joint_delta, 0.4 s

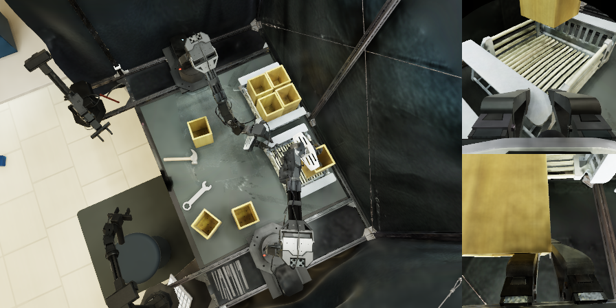R joints -27 -3 16 -47 61 -99, 315 -171 233, 70 2 -71, -2 100 0, 7. L joints 5 21 24 111 36 -131, 174 -50 98, 61 -66 -44, -73 -68 0, 20. Camera -143 -323 1426, 10 22 -97, 91 -41 0

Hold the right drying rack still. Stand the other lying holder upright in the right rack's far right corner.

R479515562466434553493 L502510505492497499499
